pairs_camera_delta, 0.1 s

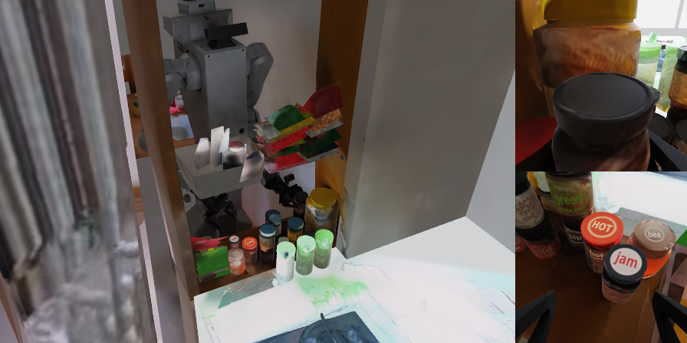R -124 217 1880, 63 76 -14, -66 43 -62, 82. L 193 141 2008, 62 47 -63, -79 35 -51, 57. Camera 1374, 0 -83 -56

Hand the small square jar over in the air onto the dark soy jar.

R: position x=+2 y=+9 z=-14 rotation rx=+0.1 ry=+0.0 rz=+0.1 grip=-14 | L: position x=+0 y=+1 z=+1 rotation rx=-0.1 ry=+0.0 rz=+0.0 grip=+19
